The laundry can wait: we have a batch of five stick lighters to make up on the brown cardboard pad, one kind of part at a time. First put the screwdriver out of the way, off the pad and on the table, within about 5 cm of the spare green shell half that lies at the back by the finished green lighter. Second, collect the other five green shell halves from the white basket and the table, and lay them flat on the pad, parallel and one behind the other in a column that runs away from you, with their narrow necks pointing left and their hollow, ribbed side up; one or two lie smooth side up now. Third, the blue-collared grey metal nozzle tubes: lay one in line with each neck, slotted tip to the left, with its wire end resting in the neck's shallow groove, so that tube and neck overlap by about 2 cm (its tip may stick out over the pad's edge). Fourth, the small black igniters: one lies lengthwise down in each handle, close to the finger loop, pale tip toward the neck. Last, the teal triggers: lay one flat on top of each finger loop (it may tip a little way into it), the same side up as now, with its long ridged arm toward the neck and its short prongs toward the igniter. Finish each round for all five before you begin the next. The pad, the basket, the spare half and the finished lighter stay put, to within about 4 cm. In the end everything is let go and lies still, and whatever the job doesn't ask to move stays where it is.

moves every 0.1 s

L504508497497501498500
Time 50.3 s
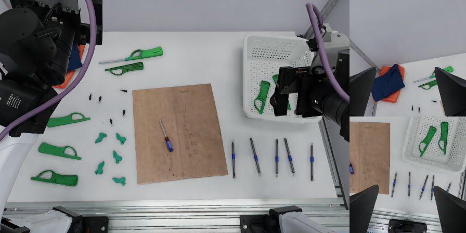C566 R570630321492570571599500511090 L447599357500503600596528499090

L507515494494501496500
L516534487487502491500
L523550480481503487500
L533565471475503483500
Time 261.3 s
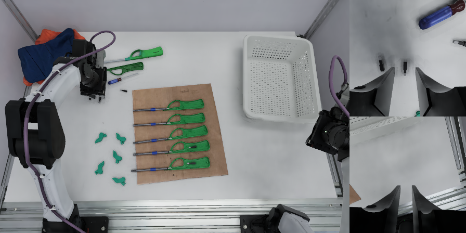C566 R603674308519587545592500461019 L431714364504595532600499492029

L500510503501503500500
L500509501
L500510500
L500510499
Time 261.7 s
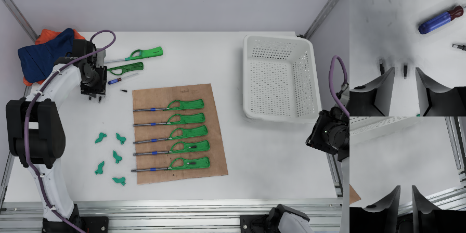C566 R603674308519587545592500461019 L431714365504594533600499492029

L500510497
L500510496
L500510496
L500510496
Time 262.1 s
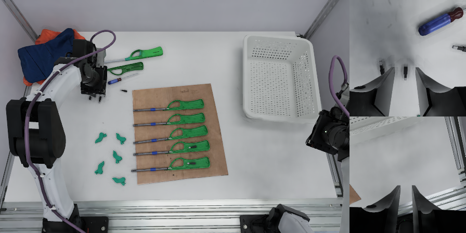C566 R603674308519587545592500461019 L431715366504594534600499491029

L500509496
L500508495
L500505497
L501501498
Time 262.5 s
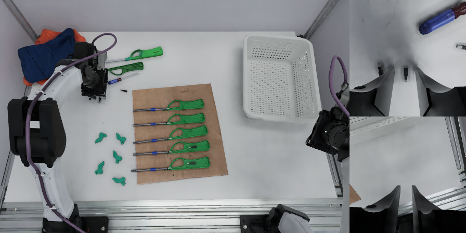C566 R603674308519587545592500461019 L431717365504595532599500489029

hold
hold
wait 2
L500499500500500500472
L501499500500500500472
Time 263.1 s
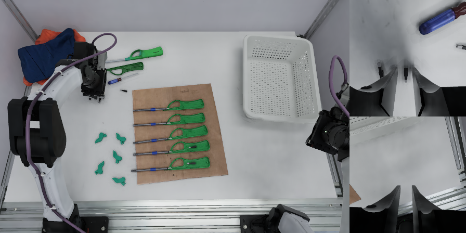C566 R603674308519587545592500461019 L431717365504594532599500489012

L501499500500500499482
L501499500500500499496
L500499500500500500495
L500499500500499500495
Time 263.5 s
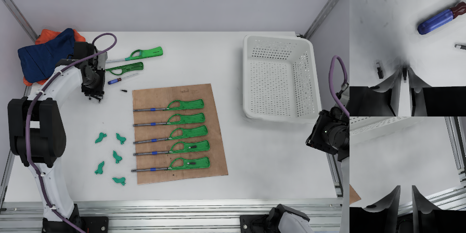C566 R603674308519587545592500461019 L431717365505594532599499489006

L499491499
L500483499
L506464496500502500495
L512445493500505500495
L535441485502515500495
L555442477504524499495
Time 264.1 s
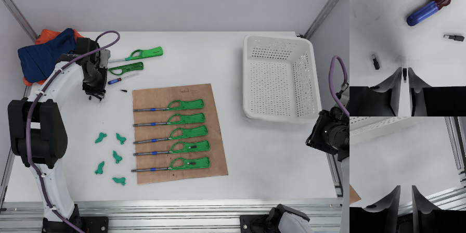C566 R603674308519587545592500461019 L436711363506595529598499482006

L571453466504531499495
L576467460503535498495
L573480456501535499495
L568487457500535499495
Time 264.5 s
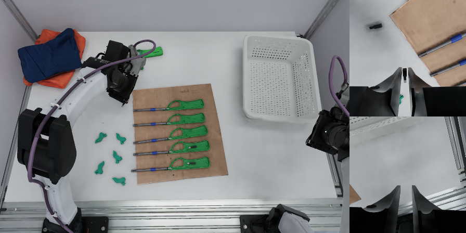C566 R603674308519587545592500461019 L461705353518595526586498449006

L567486461502534498496
L568482462503535497496
L569481462503535497495
L570480463504535496495
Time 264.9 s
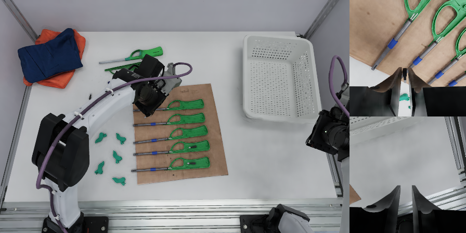C566 R603674308519587545592500461019 L484705341526595518562497422006

L571480464503535496496
L572480468503535495495
L569488472503532496495
L562499472501529498495
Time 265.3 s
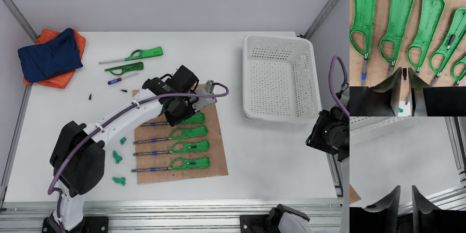C566 R603674308519587545592500461019 L508701332536593511531499405006

L545513478499522500495
L534519487499516500495
L519518496499508499495
L512513504500504498495
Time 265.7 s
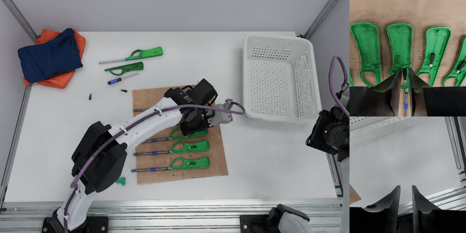C566 R603674308519587545592500461019 L517710326535594502515497401006

L510501507502502496496
L509495506502501496496
L507493505502501496496
L506494503501501497496
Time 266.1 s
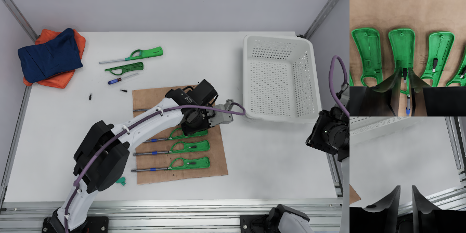C566 R603674308519587545592500461019 L518711327536593503515498401006

L505494503
L504494502
L504494502
L504494502
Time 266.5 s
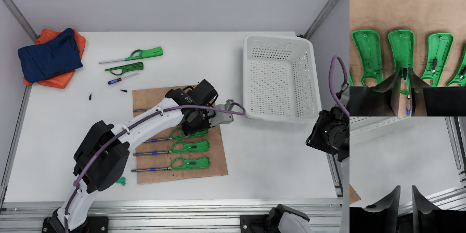C566 R603674308519587545592500461019 L519711327537593503514497401006

L503494503
L503495503
L502496502
L500498502
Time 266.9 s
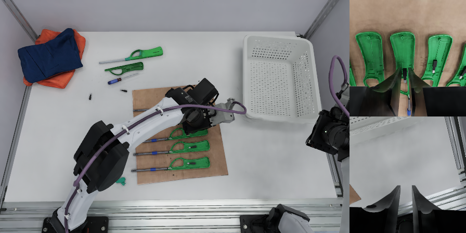C566 R603674308519587545592500461019 L520710328538593503513498401006

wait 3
L501504501500501498496
L503508500500502496496
L503510500500502497496
L500513498
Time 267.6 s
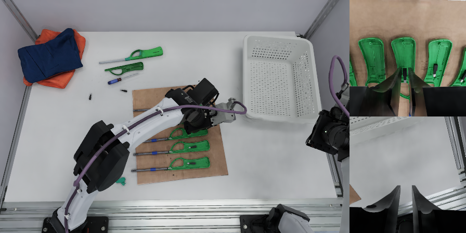C566 R603674308519587545592500461019 L522710328541591504512499401006

L497512497
L496514496
L494514495
L494513495
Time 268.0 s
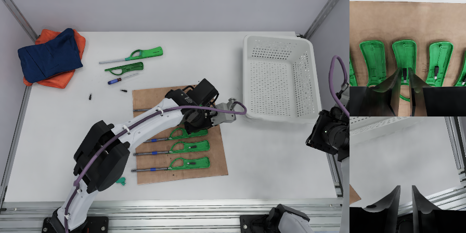C566 R603674308519587545592500461019 L522711329542591504511499401006

L494512495
L494511495
L494511495498500502514
L494511495498500502506
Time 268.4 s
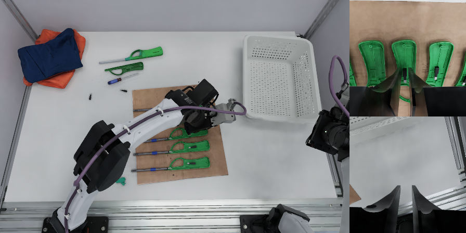C566 R603674308519587545592500461019 L522712328542591504511499401011

L494510496498500502505
L497505498
L499502500
hold
L499502500
L499499500
L499497500
L499492500
L499487500
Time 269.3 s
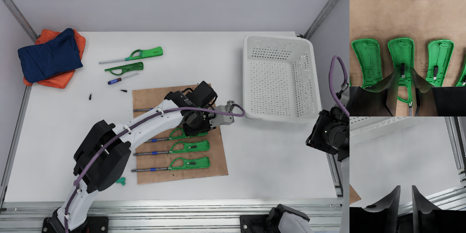C566 R603674308519587545592500461019 L521713328541591503511498401012

L499480500
L500474500
L502467501
L501465501
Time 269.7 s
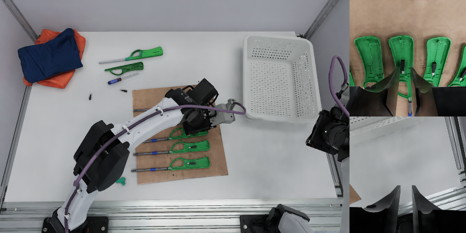C566 R603674308519587545592500461019 L521710328540592502511497401012

L494467504501501500500
L488470507501502500500
L470474518502505502500
L456475528503508503500
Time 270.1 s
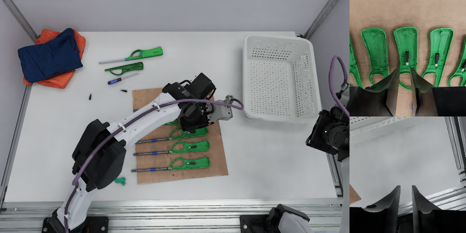C566 R603674308519587545592500461019 L516708330538592500509496400012

L441475539504511504500
L433474545504514504500
L430474546504516504507
L429477543503517503507
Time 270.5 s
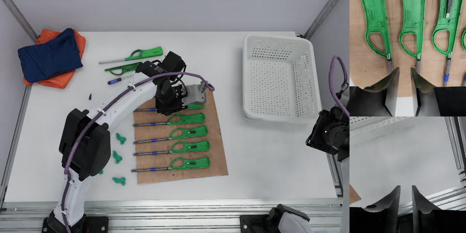C566 R603674308519587545592500461019 L497705344534594500503499400013

L430484539501519503510
L430492536498519503506
L434498533496519503509
L437500528494518502506
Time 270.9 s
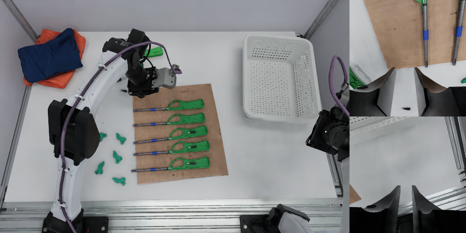C566 R603674308519587545592500461019 L471702362533594500490503401026

L449501517493516501500
L460500509493515500500
L474501497492512500500
L485501491492510500500
